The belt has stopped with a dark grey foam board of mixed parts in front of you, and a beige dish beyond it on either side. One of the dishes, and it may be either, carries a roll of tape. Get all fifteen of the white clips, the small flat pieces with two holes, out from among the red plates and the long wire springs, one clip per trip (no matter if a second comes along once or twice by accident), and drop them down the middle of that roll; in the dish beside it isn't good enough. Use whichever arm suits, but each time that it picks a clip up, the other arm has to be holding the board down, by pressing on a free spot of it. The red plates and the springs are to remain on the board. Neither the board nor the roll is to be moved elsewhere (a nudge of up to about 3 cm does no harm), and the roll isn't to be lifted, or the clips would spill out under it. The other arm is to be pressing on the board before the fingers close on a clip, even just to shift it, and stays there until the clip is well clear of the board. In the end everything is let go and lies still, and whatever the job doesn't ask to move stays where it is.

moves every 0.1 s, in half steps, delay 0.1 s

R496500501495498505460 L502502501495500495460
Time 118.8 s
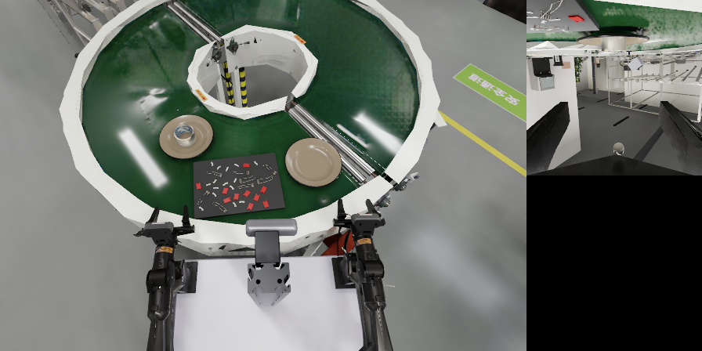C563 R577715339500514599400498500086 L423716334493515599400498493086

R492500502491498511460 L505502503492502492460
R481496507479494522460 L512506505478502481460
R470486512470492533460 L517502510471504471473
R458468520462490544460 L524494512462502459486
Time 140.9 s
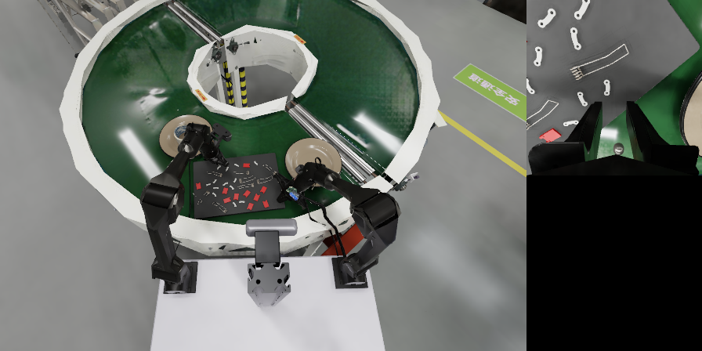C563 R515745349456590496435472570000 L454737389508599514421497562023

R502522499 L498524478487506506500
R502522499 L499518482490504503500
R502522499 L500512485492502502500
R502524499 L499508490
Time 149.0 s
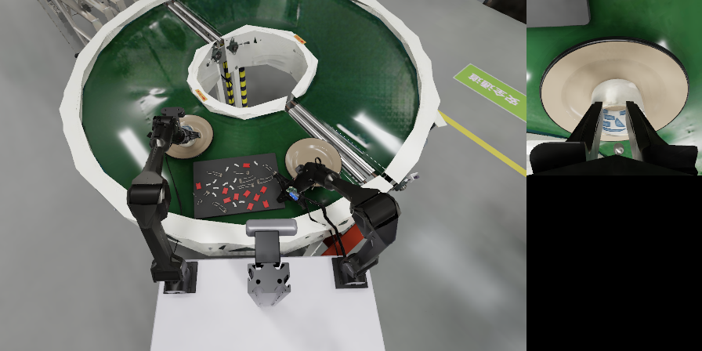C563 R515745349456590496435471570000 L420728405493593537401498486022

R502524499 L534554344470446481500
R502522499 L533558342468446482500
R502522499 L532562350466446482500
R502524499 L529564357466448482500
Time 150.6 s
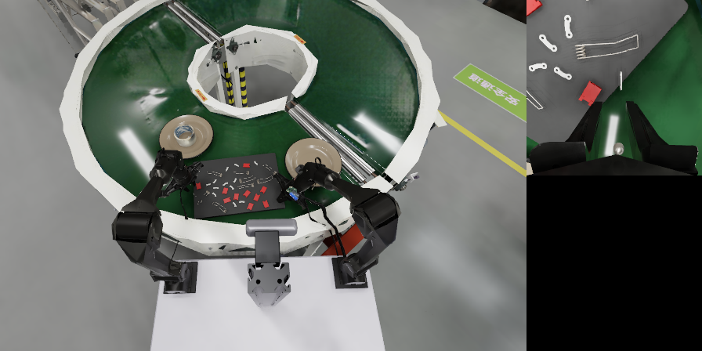C563 R515745349456590496435471570000 L430739361501600505432504426022

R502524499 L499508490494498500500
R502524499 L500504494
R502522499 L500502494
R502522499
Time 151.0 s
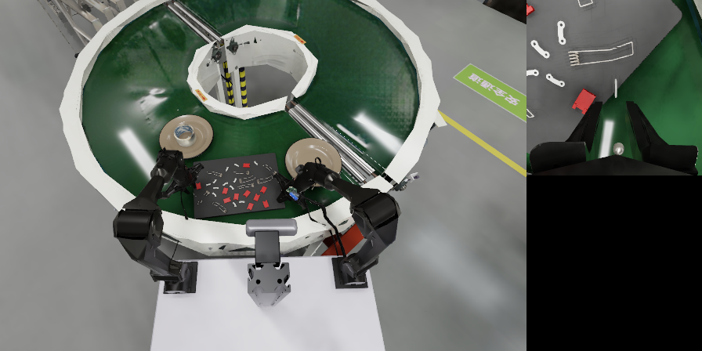C563 R515745349456590496435471570000 L430740359501600501433502426022

R502524499
R502524499
R502524499 L510508491
R502524499 L522516482500502500500
R502524499 L524518483
R502524499 L523516492
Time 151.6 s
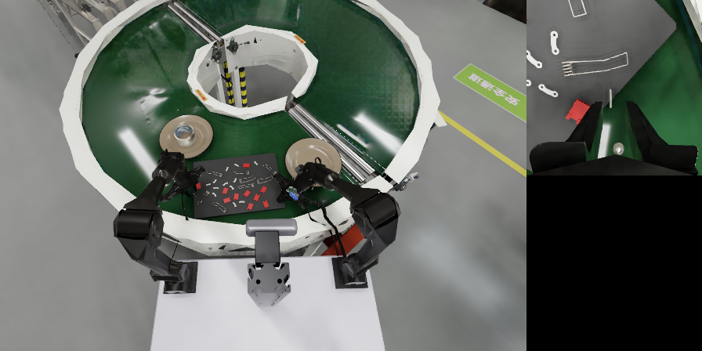C563 R515745349456590496435471570000 L431743356501600498433499426022

R502524499 L513514503
R502524499 L508516506
R502524499 L504516507
R502524499 L504518505
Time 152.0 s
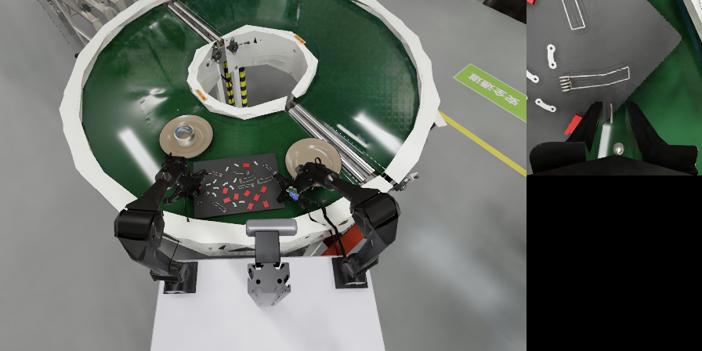C563 R515745349456590496435471570000 L433745355501600499433500426022

R502524499 L504520505
R502524499 L504522505
R502524499 L504520505502504499479
R502524499 L504520505502504499479
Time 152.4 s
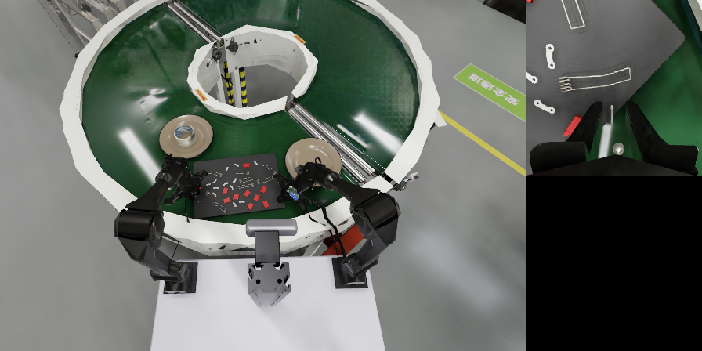C563 R515745349456590496435471570000 L432746355500600499433500426016

R502524499 L500500500500500500500
R502524499 L500500500500500500510
R502524499 L502502499500500500510
R502524499 L501502502500500500507
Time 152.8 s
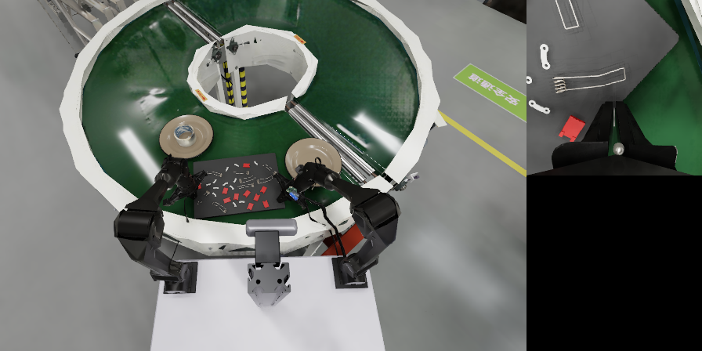C563 R515745349456590496435471570000 L432746354500600499433499425006

R502524499
R502524499
R502524499
R502524499 L501512502502502499500
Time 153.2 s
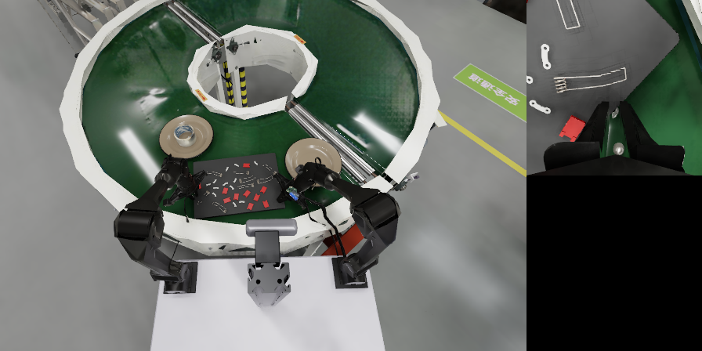C563 R515745349456590496435471570000 L432746354500600499433499425010

R502524499 L501522502504504499500
R502524499 L501522502504504501491
R502524499 L500520500502504499491
R502524499 L503520503
R502524499 L504520505
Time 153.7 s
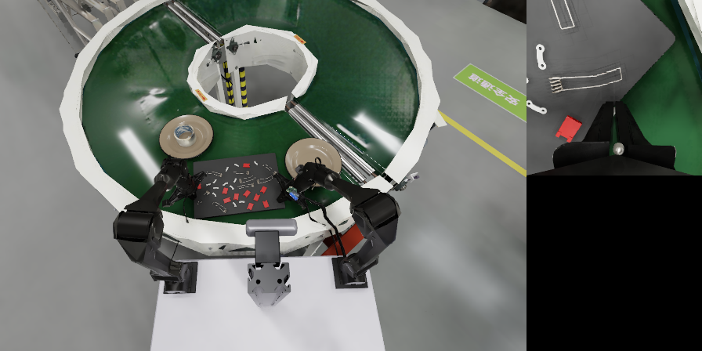C563 R515745349456590496435471570000 L431746353500600499433499426002

R502524499 L504520505
R502524499 L505482505
R502524499 L505444503
R502524499 L505450503
R502524499 L503460503
R502524499 L503480503
R502524499 L503488503
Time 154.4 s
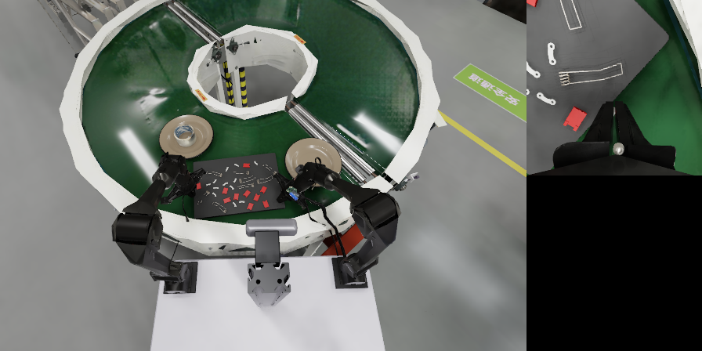C563 R515745349456590496435471570000 L432741354500600499433499426002

R502524499 L503488503
R502524499 L503488503
R502524499 L503490503
R502524499 L503494503
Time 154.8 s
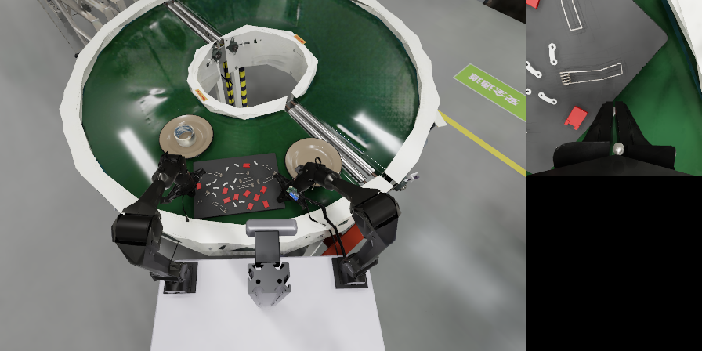C563 R515745349456590496435471570000 L432740354500600499433500426002

R502524499
R502524499
R502524499
R502524499
R502524499
R502524499 L497488511507504502500
R502524499 L496476522511506503500
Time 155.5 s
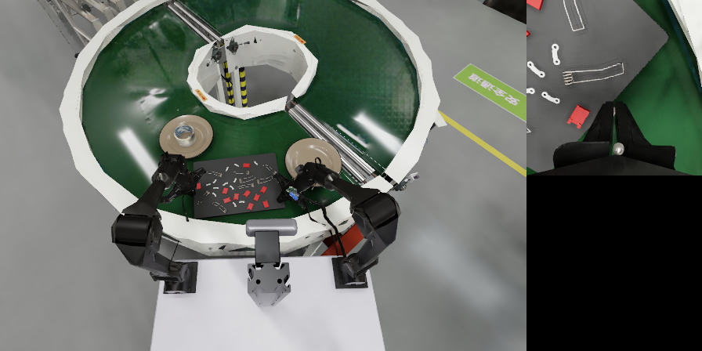C563 R515745349456590496435471570000 L432740354501600500432500427002

R502524499 L489452557518510505500
R502524499 L481434584522512506500
R502524499 L469424621527516509500
R502524499 L458428642528516511500
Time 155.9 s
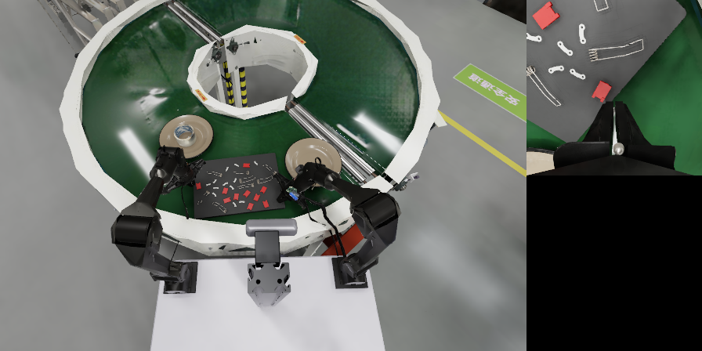C563 R515745349456590496435471570000 L432731364501599511429508430002

R502524499 L452438658530516512500
R502524499 L450442667534516511500
R502524499 L449446671537516513500
R502524499 L450446673539516514500
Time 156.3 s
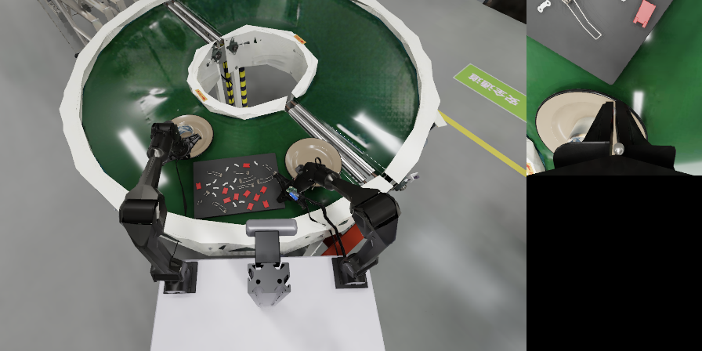C563 R515745349456590496435471570000 L427722389499597525422515439002

R502524499 L453454662539516512500
R502524499 L454456651539516512500
R502524499 L461466625534514511500
R502524499 L468468602532514510500
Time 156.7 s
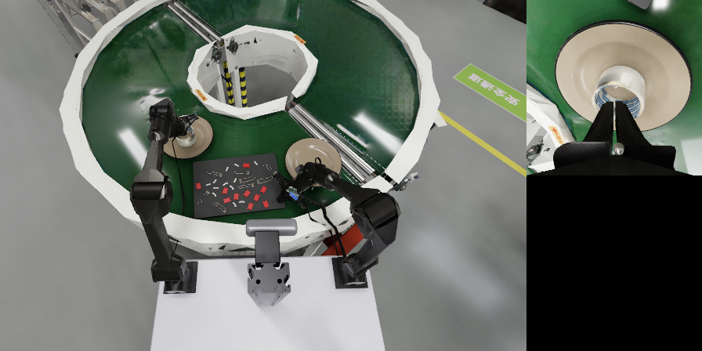C563 R515745349456590496435471570000 L421720414497592539416519449001

R502524499 L476468571531510508500
R502524499 L484464554533510508500
R502524499 L488454541530506504517
R502524499 L489446530526502503517
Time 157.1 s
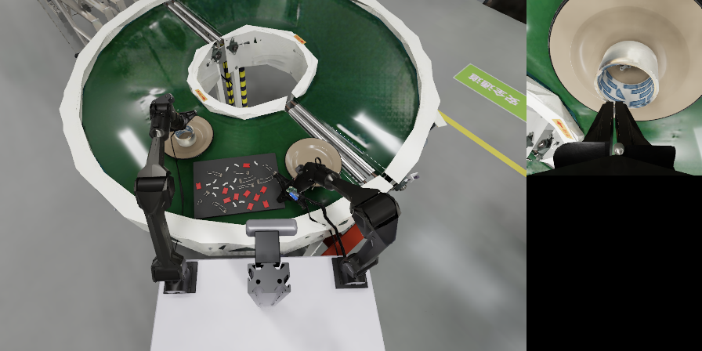C563 R515745349456590496435471570000 L419724422497590544412519456004

R502526499 L501440512518510505517
R502526499 L511440501512518507507
R502524499 L542444472505530511500
R502524499 L569448448501538510500
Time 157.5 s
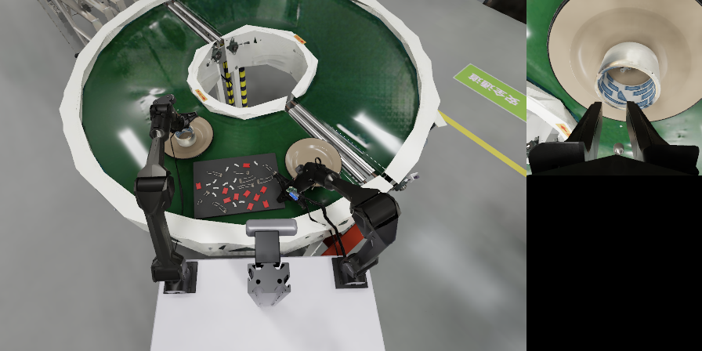C563 R515745349456590496435471570000 L420724421499590543409517462023

R502524499 L603462420497546511500
R502524499 L621478405492550510500
R502524499 L629498394489552511500
R502524499 L628512392487554512500
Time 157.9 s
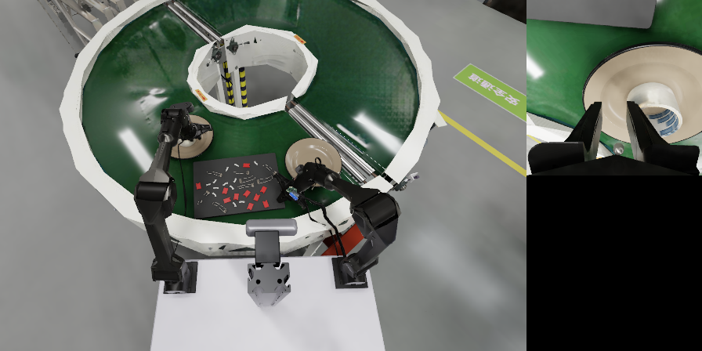C563 R515745349456590496435471570000 L436724406504595532402509485023

R502522499 L615526398485554512500
R502522499 L601536408485552512500
R502522499 L574536430487548512500
R502522499 L552534448489546511500
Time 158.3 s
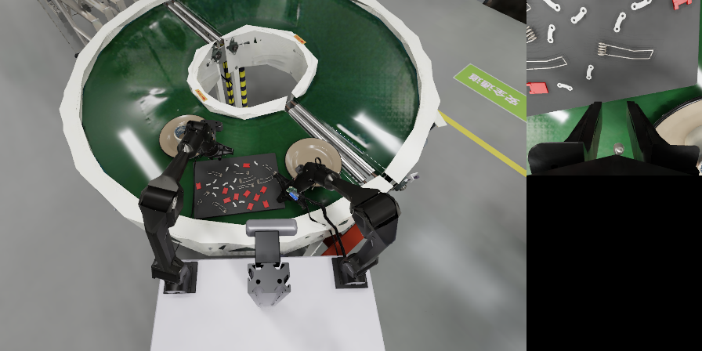C563 R515745349456590496435471570000 L456732388506598517401504515023

R502522499 L528522472494540510500
R502522499 L514518484498536507500
R502522499 L505510495501522504500
R502522499 L498502501503512503500
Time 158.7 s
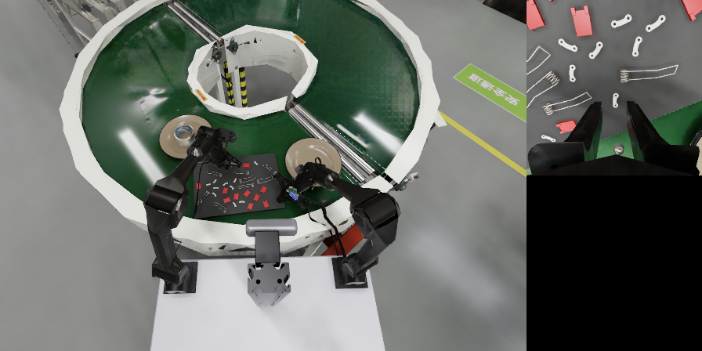C563 R515745349456590496435471570000 L462736381505599509407501536023

R502522499 L497496505
R502522499 L497496505
R502522499 L497494505
R502522499 L497494505
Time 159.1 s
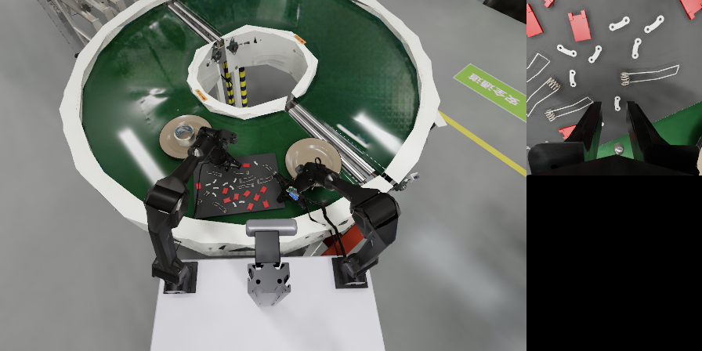C563 R515745349456590496435471570000 L462737381505599509408501539023

R502522499 L497496505
R502522499 L499496504
R502522499 L500494506
R502522499 L501492504
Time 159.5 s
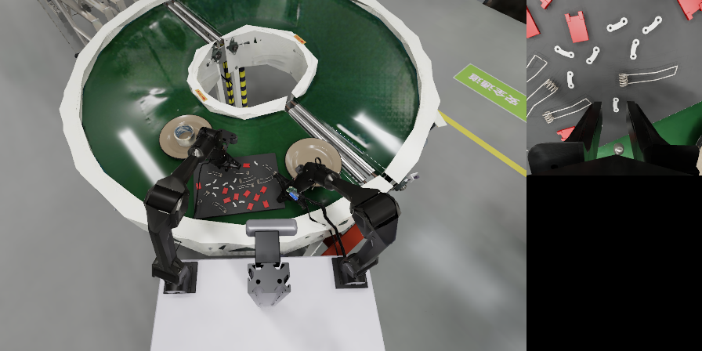C563 R515745349456590496435471570000 L462737381504600509408500540023

R502522499 L501494504
R502522499 L501494502
R502522499
R502522499
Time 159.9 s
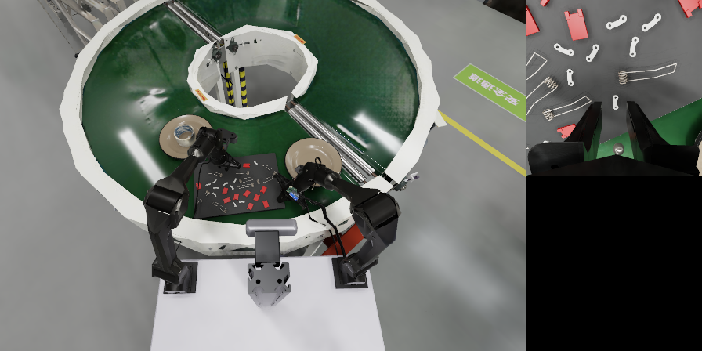C563 R515745349456590496435471570000 L462736381504599510408500540023

R502522499
R502522499
R502522499
R502522499 L506516513498498501500
R502522499 L509530526496498501500
R502522499 L510542528494498502500
R502522499 L508550523492496502500
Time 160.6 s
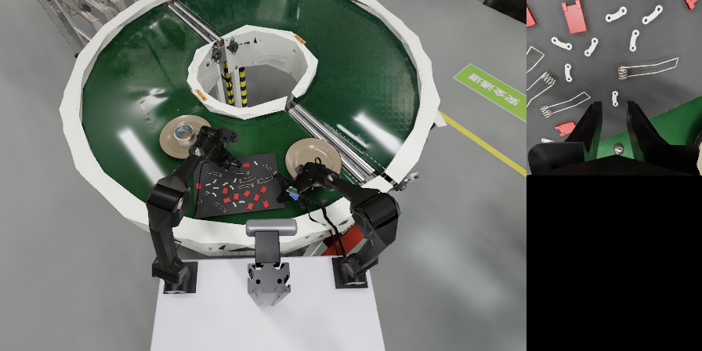C563 R515745349456590496435471570000 L462738384504599510408500540023

R502522499 L505544511492496500500
R502522499 L502534508
R502522499 L502526506
R502522499 L499524504
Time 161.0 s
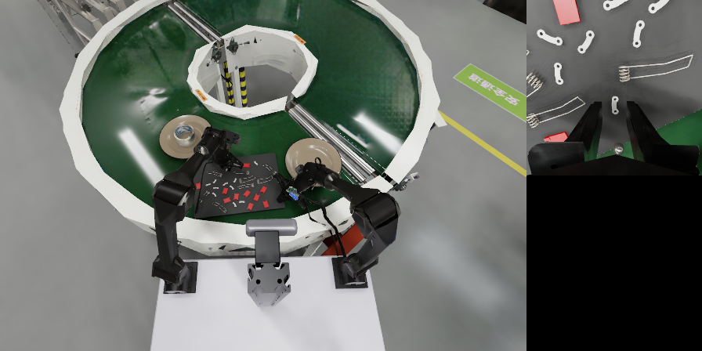C563 R515745349456590496435471570000 L463745385503600507408500540023

R502522499 L499526502
R502522499 L498530499
R502522499 L498524499498498501477
R502522499 L497524497498498501477
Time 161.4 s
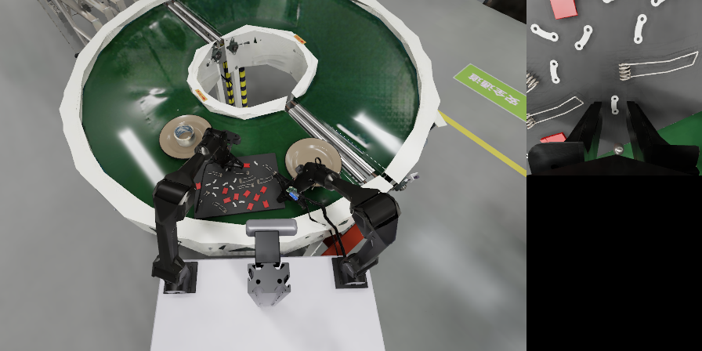C563 R515745349456590496435471570000 L463746387503600508408499539017

R502522499 L505522495496498499490
R502522499 L512522491
R502524499 L512522491495498497500
R502524499 L512522491495498497500
R502524499 L510480491499498496496
R502524499 L509440489505498495496
R502524499 L509446489503498495496
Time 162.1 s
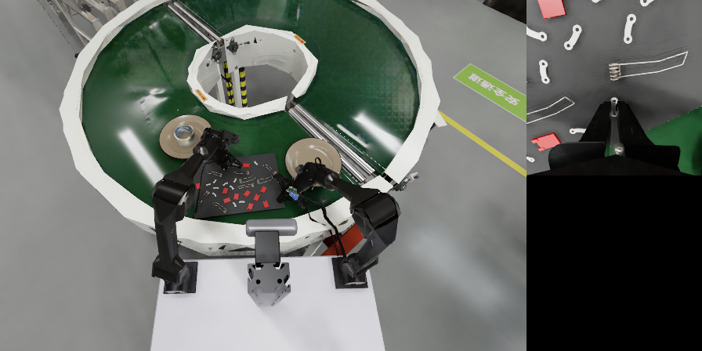C563 R515745349456590496435471570000 L462746387502600510408498539006

R502524499 L506456492
R502524499 L501474498
R502524499 L501484498
R502524499 L501486498
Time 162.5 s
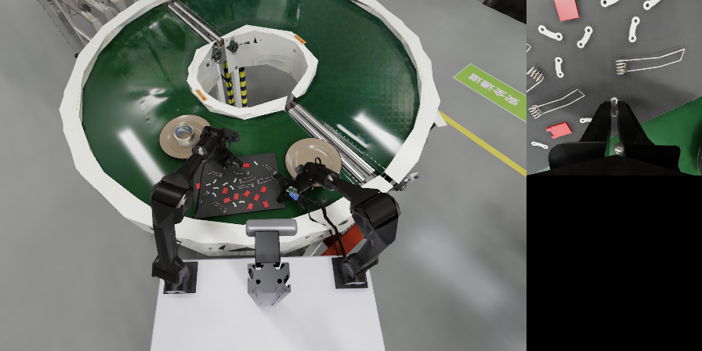C563 R515745349456590496435471570000 L463741386503599511408499540006

R502524499 L501486498
R502524499 L500488500
R502524499 L500490500
R502526499 L500494500
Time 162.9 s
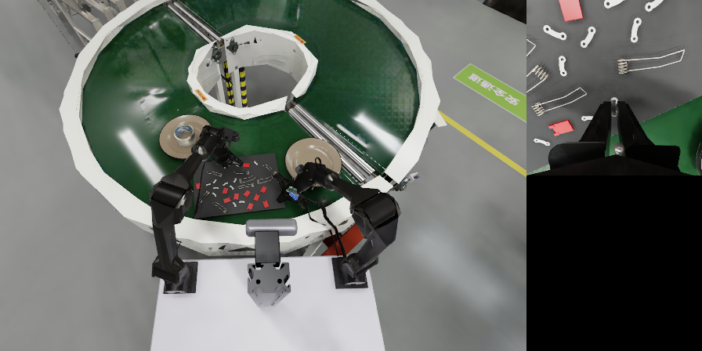C563 R515745349456590496435471570000 L463740386504599510408500539006

R502526499
R502524499
R502524499
R502524499 L490490509504496501496
R502524499 L482478517510494499496
R502524499 L453458542516488500496
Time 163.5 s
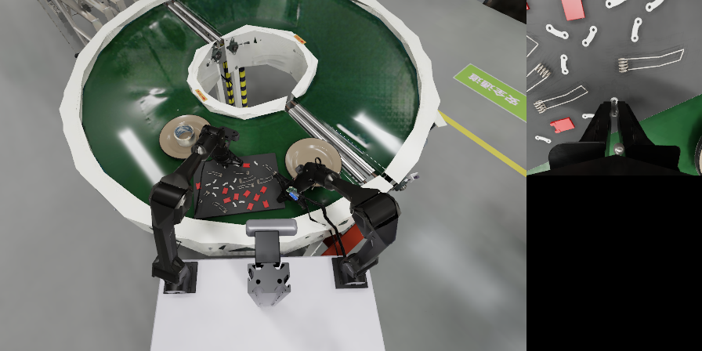C563 R515745349456590496435471570000 L463739386504599511407500538006

R502524499 L427442566523486500496
R502524499 L393436595529484500496
R502524499 L372436610532484502496
R502524499 L359448620532484504496
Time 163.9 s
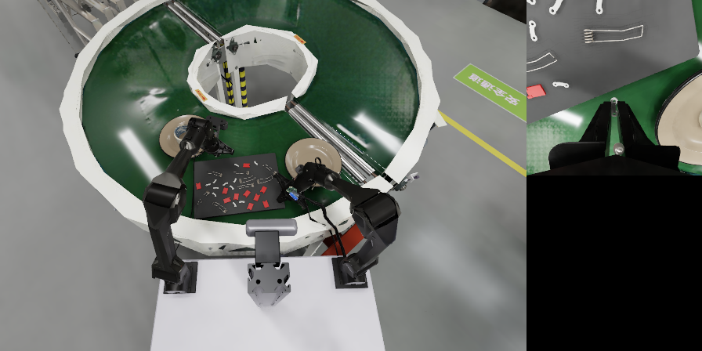C563 R515745349456590496435471570000 L452729396506597523404499529006

R502524499 L355462623530484504496
R502524499 L364480616526484503496
R502522499 L374490609526486503496
R502522499 L404500588523488502496
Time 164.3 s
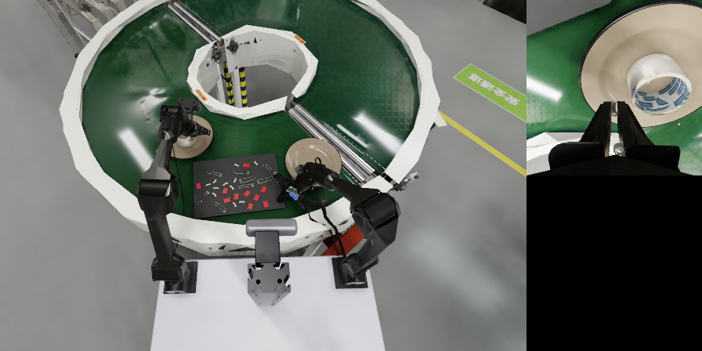C563 R515745349456590496435471570000 L429723415501593537402494517006

R502522499 L428504571521488502496
R502522499 L457502555523490502496
R502522499 L475498544523490502496
R502522499 L484488533521494501514
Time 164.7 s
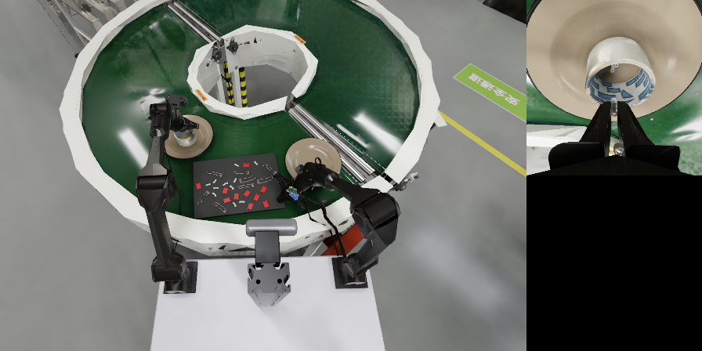C563 R515745349456590496435471570000 L418727424498590543401494510006

R502522499 L488482524515496502513
R502522499 L496474507509502504515
R502522499 L505474495504508505506
R502522499 L523476463495514505500
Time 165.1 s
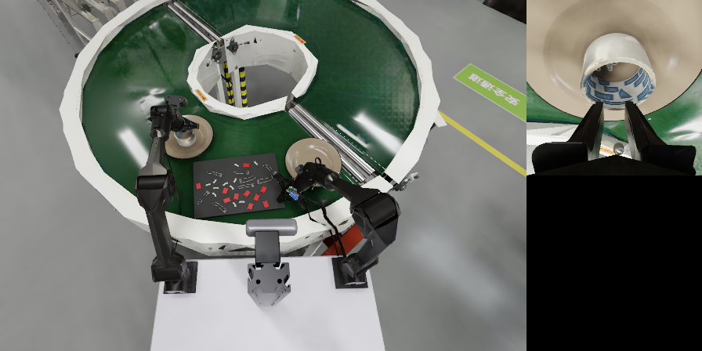C563 R515745349456590496435471570000 L418728424498590544401494508021

R502522499 L542478435489518507500
R502522499 L563488406485522506500
R502522499 L576498390483524507500
R502522499 L579510381479528508500
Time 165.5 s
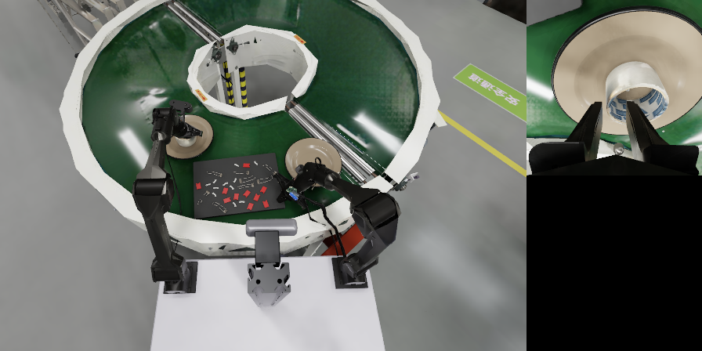C563 R515745349456590496435471570000 L425727411500594535402494516023

R502522499 L579520379477528508500
R502522499 L576530378477528508500
R502522499 L576538376475528509500
R502522499 L568548384475528509500
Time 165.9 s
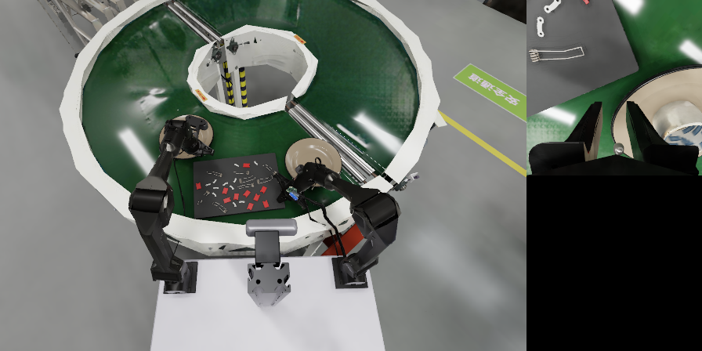C563 R515745349456590496435471570000 L438729390503598522405496531023

R502524499 L560556394475526507500
R502524499 L544556418477524506500
R502524499 L532554435477522506500
R502524499 L518544458479520508500
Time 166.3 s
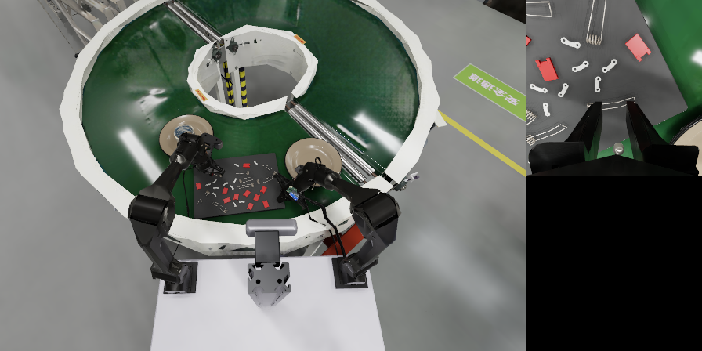C563 R515745349456590496435471570000 L448735374502600509410498543023

R502524499 L510536468481520507500
R502524499 L502532479485514504500
R502524499 L500528485486510504500
R502524499 L499524490490506503500
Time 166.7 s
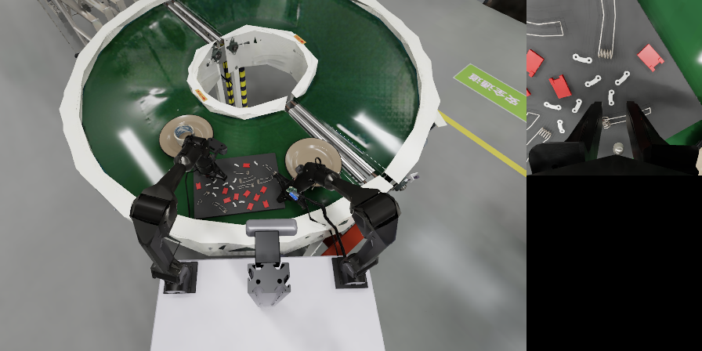C563 R515745349456590496435471570000 L450737370501600504414499550023

R502524499 L500522492490504503500
R502524499 L500522494492504502500
R502524499 L500520494492504502500
R502524499 L500518494494502502500
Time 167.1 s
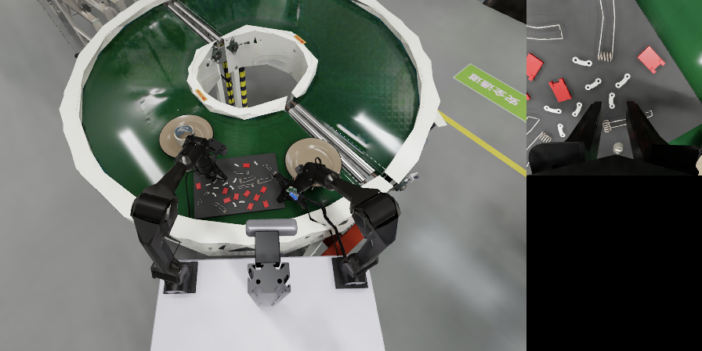C563 R515745349456590496435471570000 L450738370501600502414500551023

R502524499 L498510494
R502524499 L499506496
R502524499 L501504496
R502526499 L499502496
R502526499
R502526499
R502524499
R502524499
R502524499
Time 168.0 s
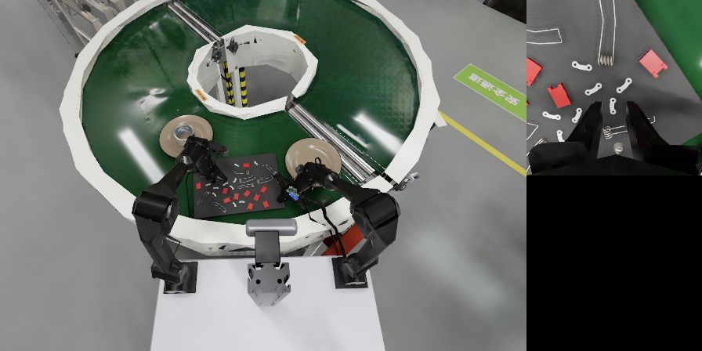C563 R515745349456590496435471570000 L450740369500600500414500552023

R502524499 L504508507
R502524499 L511516516
R502524499 L511520518
R502524499 L512520520
R502524499 L509518516
R502524499 L507516517
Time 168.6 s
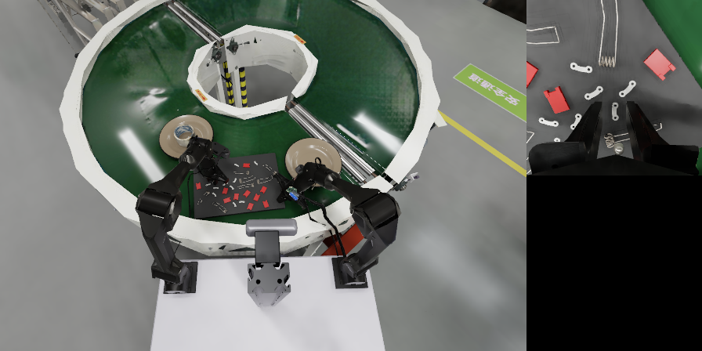C563 R515745349456590496435471570000 L451744370500600498415501553023

R502524499 L504516514
R502524499 L502518508
R502524499 L502520506
R502524499 L502522508
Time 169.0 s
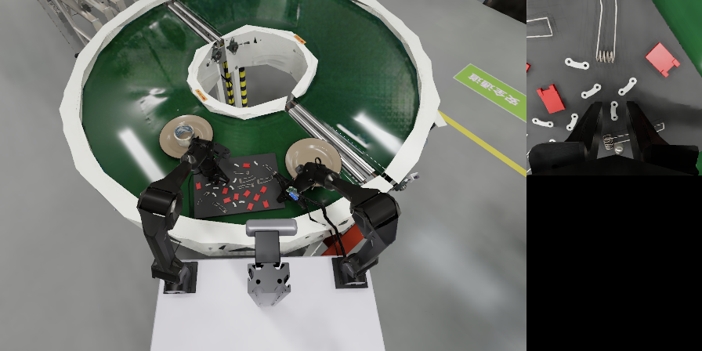C563 R515745349456590496435471570000 L451746371500600499415501553023

R502524499 L502520508502498499478
R502524499 L502518508502498499478
R502524499 L507518502500500500491
R502524499 L512518499
